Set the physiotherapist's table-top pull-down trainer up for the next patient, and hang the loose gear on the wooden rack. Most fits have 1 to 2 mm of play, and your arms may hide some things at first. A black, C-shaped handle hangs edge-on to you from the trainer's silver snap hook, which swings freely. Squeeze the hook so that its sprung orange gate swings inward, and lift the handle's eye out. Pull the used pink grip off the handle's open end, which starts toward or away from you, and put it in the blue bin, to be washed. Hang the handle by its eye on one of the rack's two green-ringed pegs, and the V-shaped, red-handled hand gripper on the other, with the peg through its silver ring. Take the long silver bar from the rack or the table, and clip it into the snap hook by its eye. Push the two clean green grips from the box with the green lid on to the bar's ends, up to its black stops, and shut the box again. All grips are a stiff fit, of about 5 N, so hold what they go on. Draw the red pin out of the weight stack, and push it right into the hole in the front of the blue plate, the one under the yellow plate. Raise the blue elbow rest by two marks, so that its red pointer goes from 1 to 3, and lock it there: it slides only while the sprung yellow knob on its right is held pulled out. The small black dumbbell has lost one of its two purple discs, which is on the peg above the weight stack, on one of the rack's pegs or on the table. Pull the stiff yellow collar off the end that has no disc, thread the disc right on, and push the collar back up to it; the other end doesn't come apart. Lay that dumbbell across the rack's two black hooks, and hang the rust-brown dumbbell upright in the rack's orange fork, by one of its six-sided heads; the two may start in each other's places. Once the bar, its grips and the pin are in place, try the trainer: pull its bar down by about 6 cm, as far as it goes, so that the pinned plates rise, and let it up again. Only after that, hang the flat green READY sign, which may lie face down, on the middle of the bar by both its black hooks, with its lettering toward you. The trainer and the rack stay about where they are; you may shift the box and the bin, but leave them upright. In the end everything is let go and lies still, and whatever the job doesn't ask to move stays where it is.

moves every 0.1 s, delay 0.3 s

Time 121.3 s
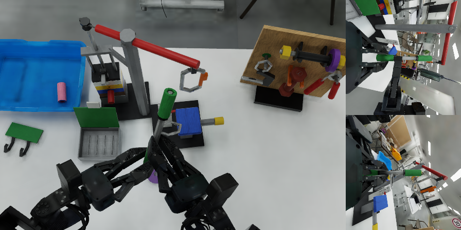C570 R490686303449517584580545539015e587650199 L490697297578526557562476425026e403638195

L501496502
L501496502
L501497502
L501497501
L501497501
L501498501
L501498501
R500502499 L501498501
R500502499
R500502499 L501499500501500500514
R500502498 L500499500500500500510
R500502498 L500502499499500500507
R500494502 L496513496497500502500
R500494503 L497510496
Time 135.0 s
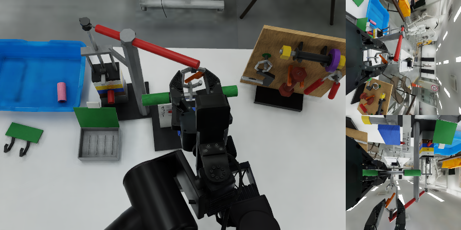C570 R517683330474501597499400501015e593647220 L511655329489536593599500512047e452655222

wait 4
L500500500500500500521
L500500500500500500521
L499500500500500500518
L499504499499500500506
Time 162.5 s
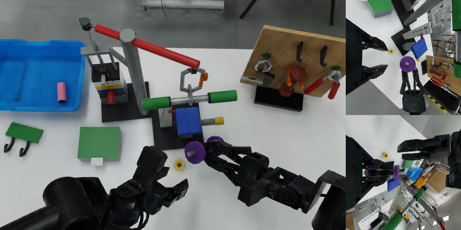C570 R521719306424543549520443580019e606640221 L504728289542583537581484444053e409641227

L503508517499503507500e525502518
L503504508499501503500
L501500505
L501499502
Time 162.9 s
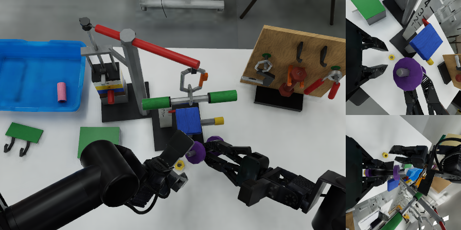C570 R521719306424543549520443580019e606640221 L504740296523594527577500436052e425644242

hold
hold
L502506503500500500495
L504514505500501500495
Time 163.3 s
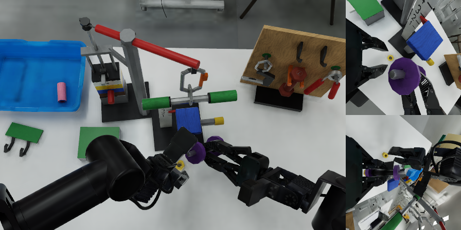C570 R521719306424543549520443580019e606640221 L504741297522594527576501435052e428644243

L506519507
L506521508
L505517506
L504513504
L503506503500500499466
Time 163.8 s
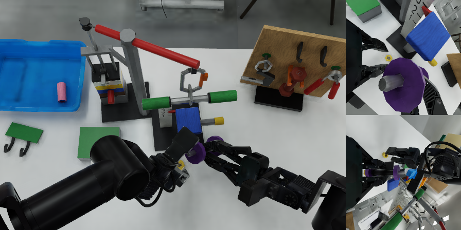C570 R521719306424543549520443580019e606640221 L505747299522594526576501435048e431644244

L502502501500500499466
L500500501501500500474
L500500501501500500487
L500500500500500500487
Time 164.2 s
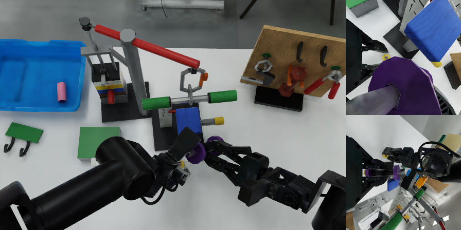C570 R521719306424543549520443580019e606640221 L507751300523594526576500435028e434645245

L500500500500500500487
hold
L500493500
L500485500
L497472500502499497490
L493464500504499494490
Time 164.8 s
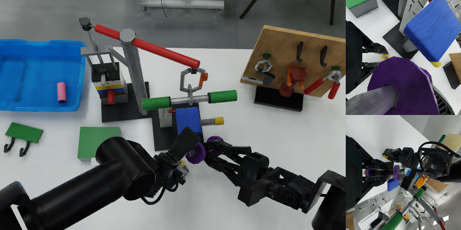C570 R521719306424543549520443580019e606640221 L507751300522594527576500435028e434645245

L484458495509499487490
L480454491512499480490
L479451483513499478490
L484447481513498478490
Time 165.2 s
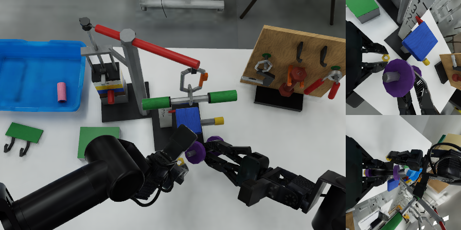C570 R521719306424543549520443580019e606640221 L506738300530590531576498435028e424643241

L497448482512499478490
L503453486511500479490
L511466494509500482490e494499475
L514478501507499486490e505508483
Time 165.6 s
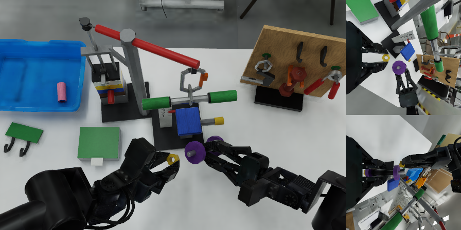C570 R521719306424543549520443580019e606640221 L502715297556568548574485435028e401636226

L513488504504499491490
L510494504503500494490
L504497504502500497490
hold
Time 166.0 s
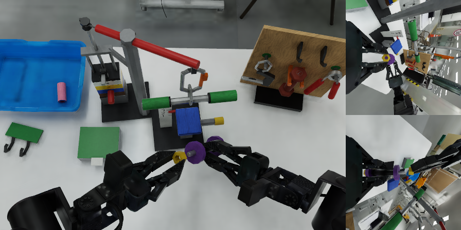C570 R521719306424543549520443580019e606640221 L507701295571545554569475432028e397634217

hold
hold
L501501502501499499490
L502504502502499499490
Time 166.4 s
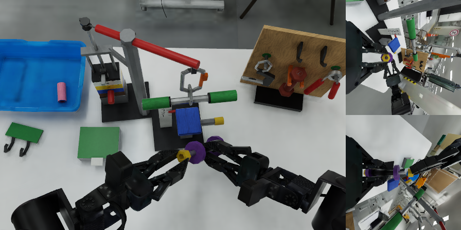C570 R521719306424543549520443580019e606640221 L508701296572542555568474431028e398636217

L504506501
L505506501
L507506503
L508508505
L510509506
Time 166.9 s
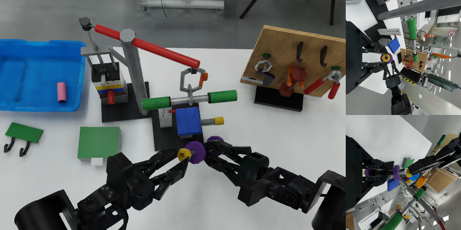C570 R521719306424543549520443580019e606640221 L509703297572541556568474432028e400637217

L510510506
R498498499 L508509505
R497498498 L506507503
R498499499 L503504502
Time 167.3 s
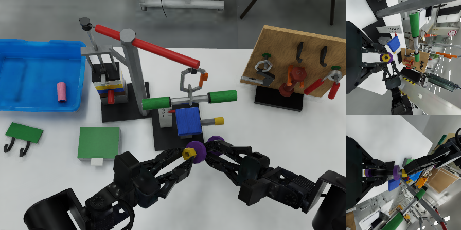C570 R522720306425543550520443580019e606640221 L512705298572540556568474432028e403640217

R498499499 L501502501
R497498498 L501502500
R497498498
R497498498
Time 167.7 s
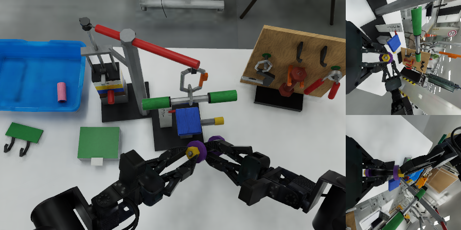C570 R522720306425543550520443580019e606639221 L514707300572540557568474432028e406642218

R497498498
R497498498
R497498498
R497498498
R497498498
R497498498
R497498498
R497498498 L500502500
R497499498 L501503501
R496498498 L502504501
R496498498 L501504501
R495498498 L500503500
R495497497 L500503500
R495497497 L500503500
R495497497 L500502500
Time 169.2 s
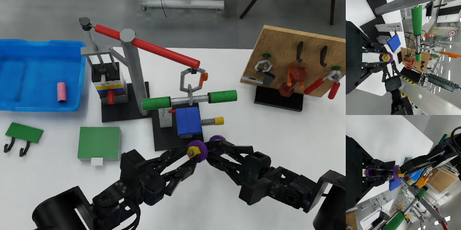C570 R523720307425544550520443579019e606639221 L515708300572540557568474432028e407642218

R495497497 L500502500
R495497497 L500502500
R495497497 L500502500
R495497497 L500502500
R495497497 L500502500
R495497497 L500503500
R495497497 L500502500
R495497497 L500502500
R495497497 L501503500
R495497497 L502504501
R495497497 L502504501
R494497497 L501504500
R493497496 L500504500
R493497496 L500503500
R493496496 L500503500
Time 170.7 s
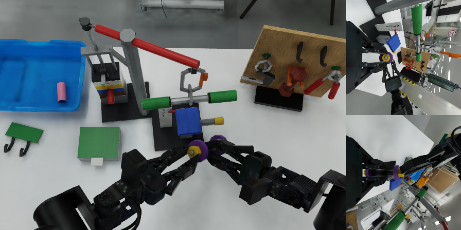C570 R523720307426544550520442579019e606639221 L515708300572540557568474432028e407642218

R493496496 L500503500
R493496496 L500503500
R493496496 L499503500
R493496496 L500503500
R493496496 L500503500
R493496496 L500503500
R493496496 L500503500
R493496496 L499503500
R493496496 L500504500
R493496496 L501505501
R493496496 L501505501
R492496496 L501504500
R491496496 L500504500
R491495496 L500504500
R491495496 L500504500
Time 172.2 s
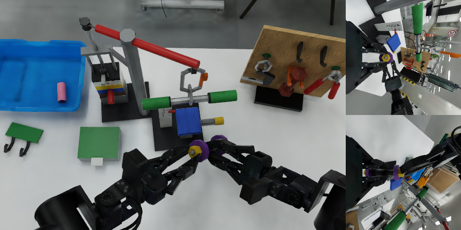C570 R524720307426544551520442579019e606639221 L516708300572540557568474431028e407642219

R491495496 L500504500
R491495496 L500503500
R491495496 L500503500
R491495496 L500503500
R491495495 L500503500
R491495495 L500503500
R491495496 L500503500
R491495496 L500503500
R491495495 L496500498
R491495495 L493497496
R492496496 L495498497500500501514
R495499497 L497501498499500501510
R498500498 L499502499499500500507
R501502500
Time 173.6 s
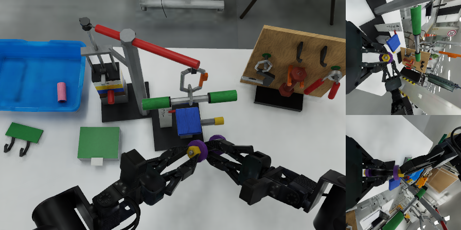C570 R522719306425543550520442579019e606639221 L514707300572540557568474431029e406642218

R502502501
R502501501
R502501500
R508497503500502498490 L494497495500500500511
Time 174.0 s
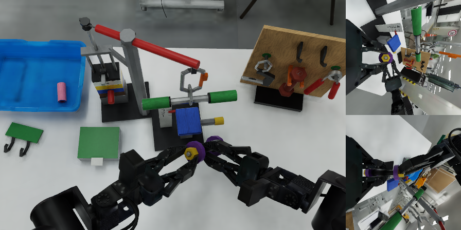C570 R521719306424542549520443580019e606640220 L514707299572540556568474431036e406641218

R514493506501504496490 L488494490500500500511
R532485514503509491490 L475494488500499501508
R546478519505513487490 L466496488499498502500
R555470522506516484490 L451506494497496505482
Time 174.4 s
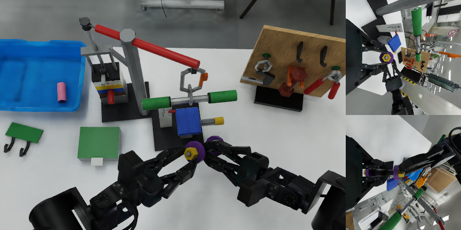C570 R521718306425543550520442579019e608638219 L513707298572540556568474431041e404640217

R558468523506517481490 L442513499496494507482
R557465526506518480490 L435517503496493508486
R555464529506518480490 L435517503496493507495
R551462533505518481490 L433519503495493508500
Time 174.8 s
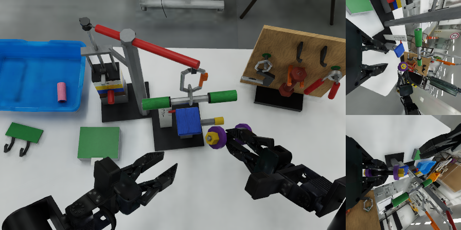C570 R542707315450554568523432570019e618629213 L494709296566547558573476436033e395632214

R549460535505518481490e494506508 L434519502495493508500
R544456540505516483490e490510517 L434518503496493508500e488483492
R541456541504515485490 L434518503496493508500e490485492
R535460537504512488490 L434519501495493508500
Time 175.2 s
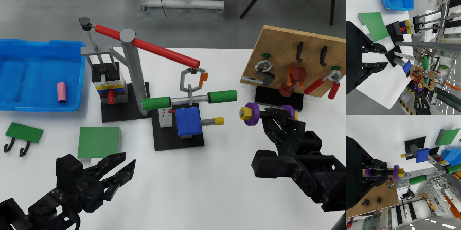C570 R562695325482559578519424562019e622625213 L472715297556556561581479445029e388624212

R528464533504509490490 L434519501495493508500
R521475523503506493490 L433518503495493508500
R514482517502504496490 L434518503495493508500
R510492508501503498490 L434517504496493508500
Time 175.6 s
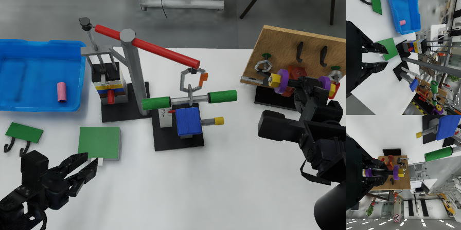C570 R578679339511558581513418556019e619627222 L442724299542566562589486456029e384618211

R507495505 L434516505496493508500
R505498502 L434516505496493508500
R506498502 L435515506496493508500
R506498502 L444513506496494506500
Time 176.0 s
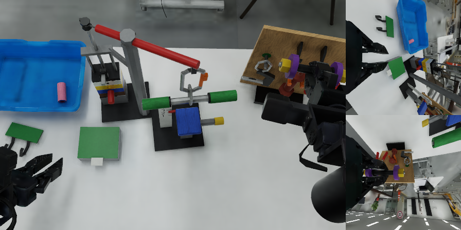C570 R581675342515556581512417555019e618627227 L419731300529574561593492465029e383616211

R506498502 L454510507497495505500
R505498501 L469506506499496504500e505508501
R503499501 L481503505500498502500e504507499
R503499501 L493501501
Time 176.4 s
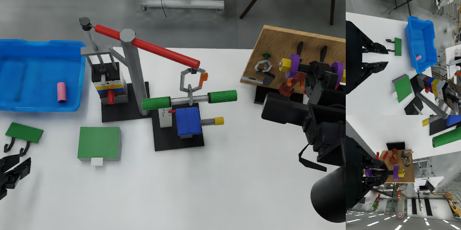C570 R581675343515556582512417555019e618627227 L395738301516580558596499474029e383617213

L497500500
hold
hold
hold
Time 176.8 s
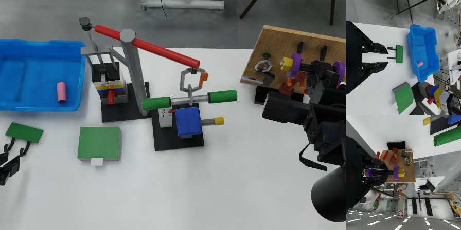C570 R582675343516556582512417554019e618627227 L388739303512581557597502476029e385620213

hold
R502501509 L501507506500500500494
R503502518 L502514511501500500494
R504503528 L505519517501500500495
R504504533500499499490 L505522519
R503510525 L504517518
R500516513 L503512514
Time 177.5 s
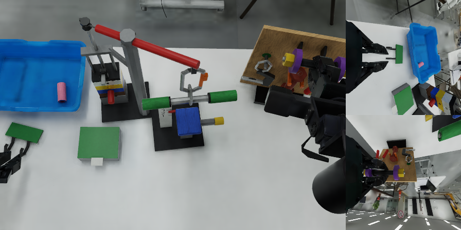C570 R584676347516556581512417554019e617627229 L388743305512581558597502476024e387623215

R497519503 L502505508501499499476
R497515500 L502501504501500499476
R497510499 L500500501501500500484
R497506498 L500500501501500500492
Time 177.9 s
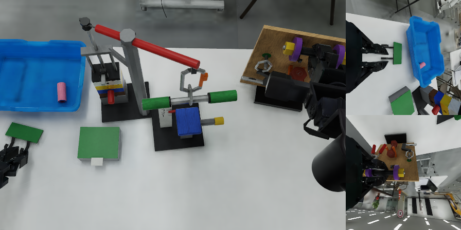C570 R586680356517555582510416554019e614629233 L390750311513581558597502476016e394630220

R497505498 L501500501500500500492
R497505498 L500500500500500500492
R497505498
R496505498
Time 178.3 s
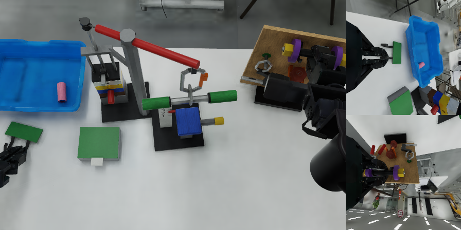C570 R586681356517554582510416554019e613629233 L390750311513580558597502476008e394631220

R496505498
R497505498
R497505498
R496505498
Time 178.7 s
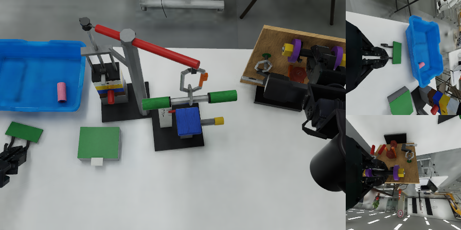C570 R586681356517554582510416553019e613629233 L390749311513580559597502476008e394631220

R496505498
R497505498
R497505498
R496505498499500501514 L500491500
R496505498499500501510 L500483500
R497504498499500501508 L501471499499500500492
R499502499 L503463498498500499492
R498497492500500500511 L518467496495499494492
R497492486500500500511 L532476494491497490492
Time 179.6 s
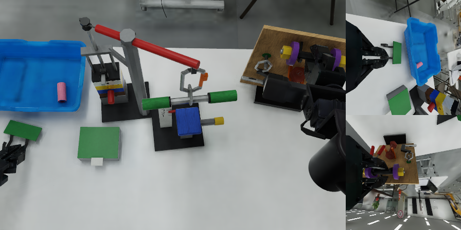C570 R585682356517555582511416554028e613630233 L390743311513580558597501477008e390626218

R495487477500500501509 L550477493487497484492
R493485471501500503500 L558472495485496481492
R484495473503500511529 L561467498485495481492
R478506476505501518528 L562467498485495481492
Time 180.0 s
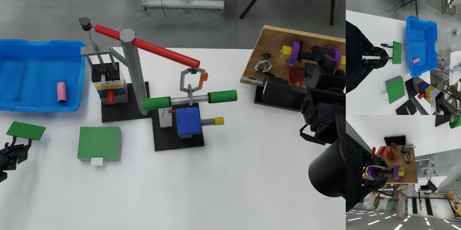C570 R584679351516555582512417554038e614630230 L403733306523585547597483483008e384617217

R467516471505501528521 L562468498485496481492
R459520466505501536508 L562469499486495480492
R457524462503501540500 L563469499485495480492e513520512
R456527460501500542500 L561471497484495480492e516523513
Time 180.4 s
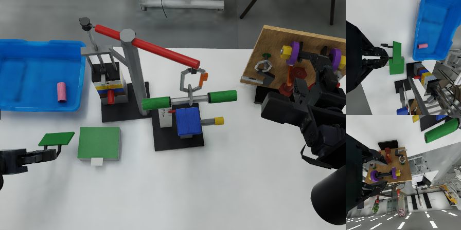C570 R573678342502550587533418547065e614632217 L428722301544586527589455499008e384616221

R456529461498500541500 L564470498485494479492
R456530462496499540500e469515463 L562472496485494480492
R453527464494496539500 L561473494485495481492
R453528465492495538500 L560475492484496481492
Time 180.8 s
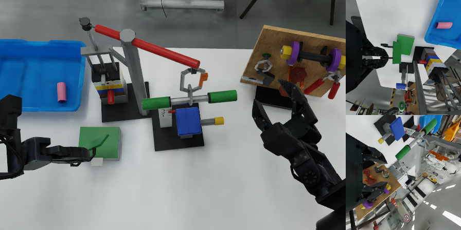C570 R551686329473537589574449544067e606639198 L454710298566574512572433520008e389622226

R451527466491494535500 L551479493487497484492
R449527465490493534500 L542484494490497487492
R449524466489491532500 L527490496493498492492
R448524466488490530500 L517495495495499495492
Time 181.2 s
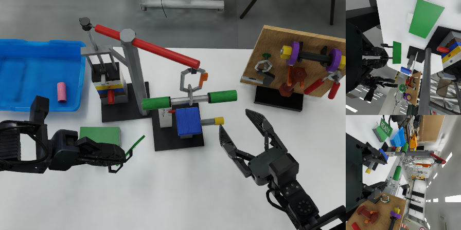C570 R530695315449521583585499552067e593645191 L477699295583556502551424541008e395629230

R451521469488490527500 L508498498498499498492
R453519470488490524500 L503499499
R463515476491492518500 L501500498
R469512481492493514500
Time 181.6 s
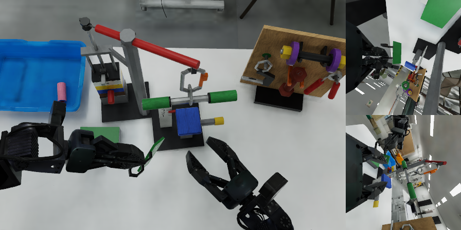C570 R510704300431506572567544560067e580650192 L485696294587550501543424548008e398631230

R480508489495496509500e494503514
R486504494497497505500e500502513
R492503496499497501500
R497501499
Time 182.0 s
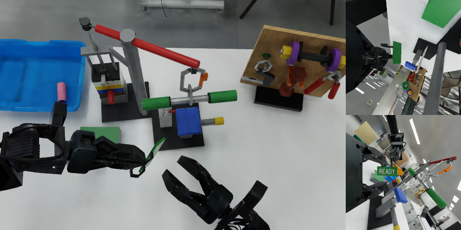C570 R498709293425498566550562560067e571653195 L485696293587550501543424548008e398632230

hold
hold
hold
hold
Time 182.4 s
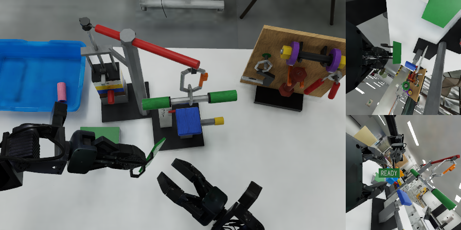C570 R496710292423497564547565560067e571653198 L485696293587550501543424548008e398632230

hold
R493499505
R487499510500499501500
R480498514
R478499517
R481498514e494502521
R487498510e499501519
R493500503501498499465
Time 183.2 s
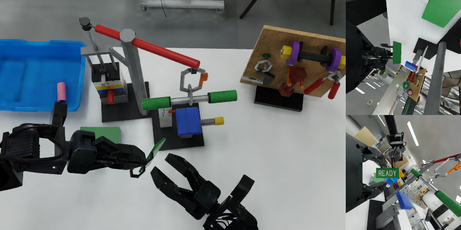C570 R489710297423497563546565560067e568654203 L485696293587550501543424548008e398632230

R498500502500499500465
R501500501500500500473
R499499499500499500486
R499499499500499500486
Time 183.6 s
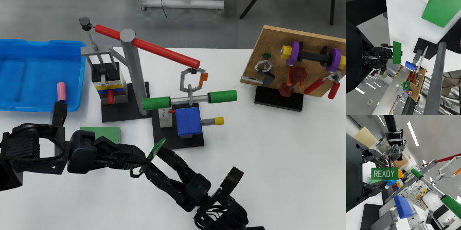C570 R486710299423497563546565560046e567655208 L485696293587550501543424548008e398632230

R500499499501500500486
R499499500
R499500500
hold
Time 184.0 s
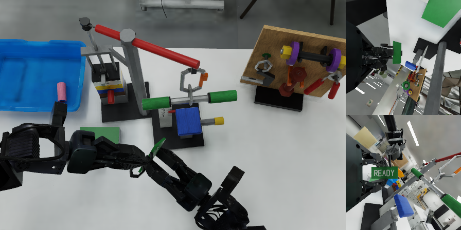C570 R486710299423497563546565560046e567655208 L485696293587549501543424548008e398632230

hold
hold
L500500501500500500514
L500500501500500500510
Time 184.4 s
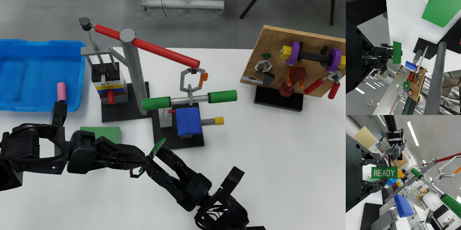C570 R486710299423496563546565560046e567655208 L485696293587550501543424548008e398632230

L501499500500500500508
L501499500
hold
hold
hold
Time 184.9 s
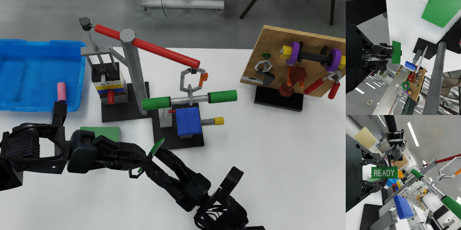C570 R486709299422496563546565561046e566655208 L485696294587550501543424548017e398632230

R504503498498502502490 L494497499500501500511
R506505496496504504490 L487493499500501500511
R511505495491510509490 L472485501500499500508
R517504495486516513490 L461479500
R520496500482520517490e501497471 L452476500
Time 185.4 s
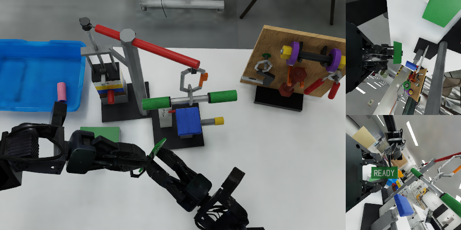C570 R487710299424495565546567558046e565655206 L483694293587549500543424548024e396630230

R522487506480523520490e504496470 L451476500
R521477512481522521490 L455478502
R523473516481523521490 L461480502
R525472520483522519490 L473486502
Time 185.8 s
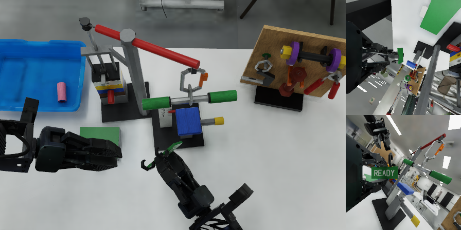C570 R495710301444497583541586531046e564654198 L469686292588548500542423548026e390623229

R523472520485519517490e500497489 L482492502
R520477518488515514490e504500499 L493497500
R512479515492511511490 L497499500
R507485510495507507490
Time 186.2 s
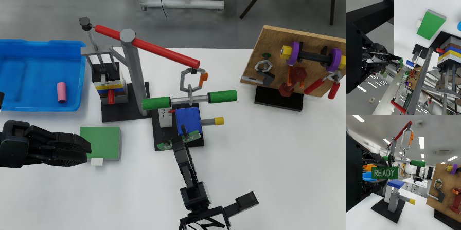C570 R508699310477511597515598492046e563652188 L456679293587549500543423548026e386617229

R505490506497505504490e505502508
R504497503499503502490e508502509 Le498494503
R497495502 Le498494503
R499499500
